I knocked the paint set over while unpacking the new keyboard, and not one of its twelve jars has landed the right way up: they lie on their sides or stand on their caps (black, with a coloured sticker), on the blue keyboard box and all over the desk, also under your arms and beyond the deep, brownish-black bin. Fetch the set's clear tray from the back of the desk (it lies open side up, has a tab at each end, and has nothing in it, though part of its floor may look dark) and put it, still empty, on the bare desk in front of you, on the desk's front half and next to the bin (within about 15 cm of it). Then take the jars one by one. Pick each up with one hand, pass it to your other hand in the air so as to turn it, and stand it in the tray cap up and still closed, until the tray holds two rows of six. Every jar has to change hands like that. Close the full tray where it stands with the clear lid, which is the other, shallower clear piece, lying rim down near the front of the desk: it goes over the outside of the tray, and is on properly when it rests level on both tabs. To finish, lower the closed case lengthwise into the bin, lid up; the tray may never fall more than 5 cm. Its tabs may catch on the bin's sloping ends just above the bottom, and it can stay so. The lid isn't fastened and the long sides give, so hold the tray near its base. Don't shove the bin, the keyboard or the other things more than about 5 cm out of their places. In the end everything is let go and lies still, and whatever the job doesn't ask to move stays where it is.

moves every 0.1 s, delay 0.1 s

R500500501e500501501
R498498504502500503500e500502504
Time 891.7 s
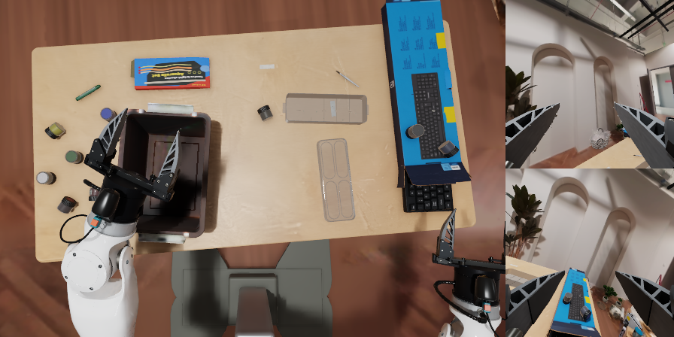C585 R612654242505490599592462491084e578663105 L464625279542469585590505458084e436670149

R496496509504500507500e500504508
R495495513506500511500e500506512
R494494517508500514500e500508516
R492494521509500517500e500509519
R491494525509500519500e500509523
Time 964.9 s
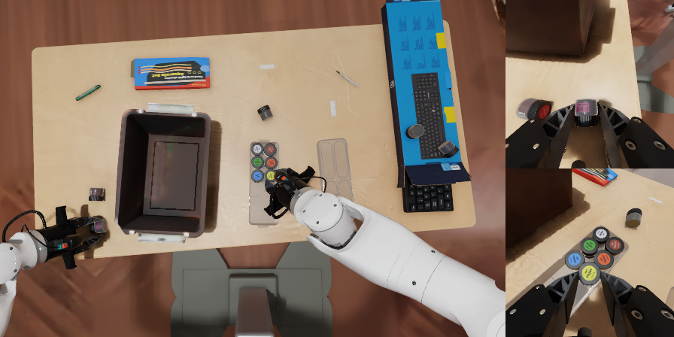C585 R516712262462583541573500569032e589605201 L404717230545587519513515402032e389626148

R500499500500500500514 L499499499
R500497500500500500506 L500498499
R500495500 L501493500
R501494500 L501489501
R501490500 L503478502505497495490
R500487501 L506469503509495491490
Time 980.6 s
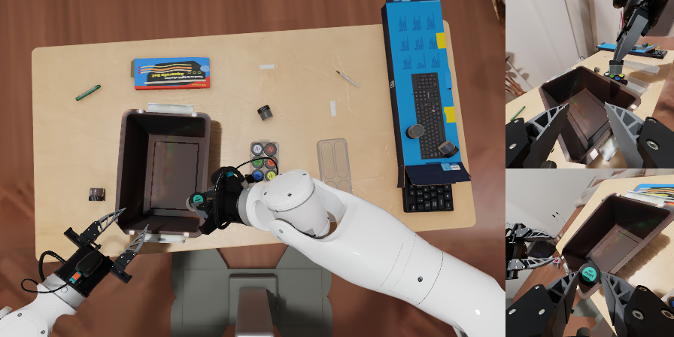C585 R481672247433574508559546567033e586601203 L438672238548555569577511437054e386585140

R561533508507502488490 L450510511484485499500
R558537508506502488490 L448518514484486499500
R553542507507502487490 L452527515485486498500
R551546506508502486490 L455532516486486498500
R537541502508501485490 L463535514486487498500
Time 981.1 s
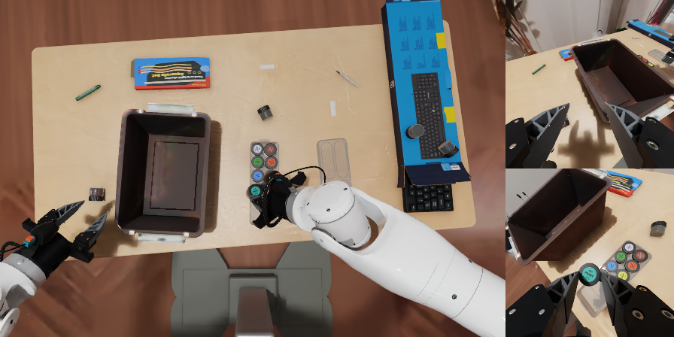C585 R508690251451585520568523570033e596601197 L415681244533572561590495457054e386589141

R524533502509502484490 L468535514487488498500
R509519499507501489490 L475534511487487497500
R502510497503500493490 L480532511487485496500
R500503500502500497490 L489523510487486496500
L496515508488487497500
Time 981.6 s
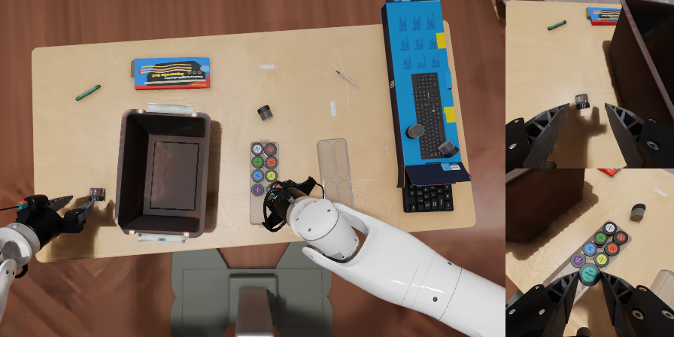C585 R516702252470590531572500569033e594603198 L399701248521588543598483486054e386618145

L499507506492491498500
R502501501 L502504504495495498500
R502501501 L501502502497498499500e500497507
L502501501e498493504
L497500499
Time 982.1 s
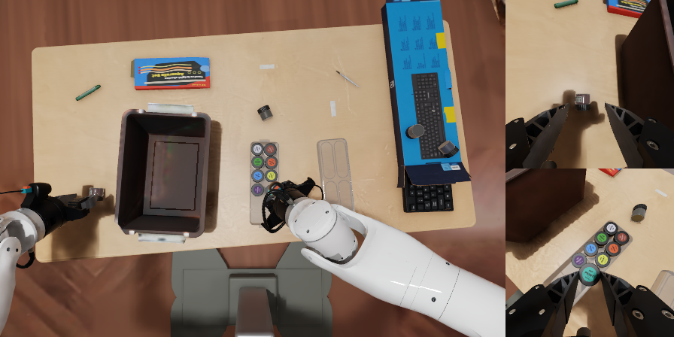C585 R516702252470590531572500570033e594603198 L400703250520591536598480496054e389625150

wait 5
R500502500
R500503500
R500508500 L500505501
R500511500 L501510503
R500515500 L504521505e503504510
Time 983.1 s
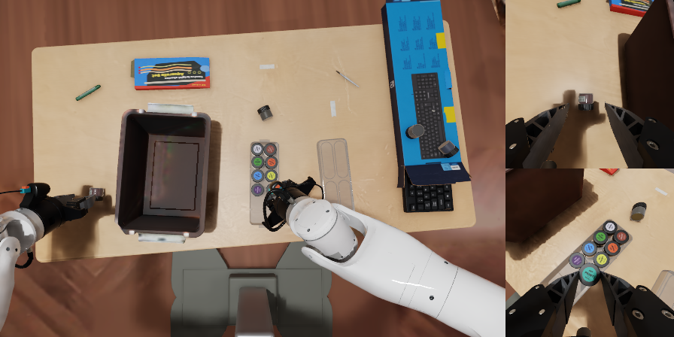C585 R517704252470590531572500569033e594605198 L398704250519591536598481496054e389625151

R499517502 L504529507e506508514
R499515502 L503526505
R499511502 L504519506
R498506501 L503511504
R499504500 L503507502
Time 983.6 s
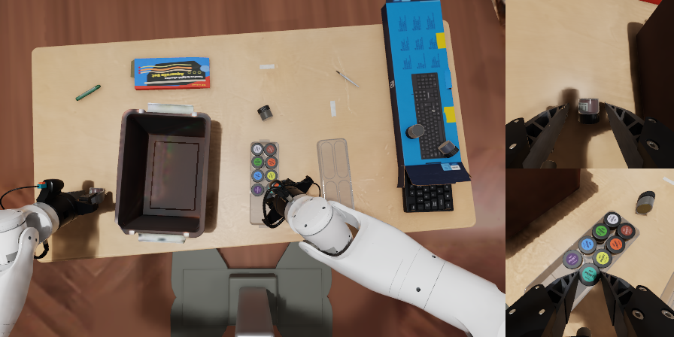C585 R517711253470590531572500569033e592608200 L399716252519591536598481496054e392629155

R499502500 L503503501500500499460
L503501501500500499460e499496503
L502500501500500500461e499495502
L499500500500500501469
L501500500500500500469
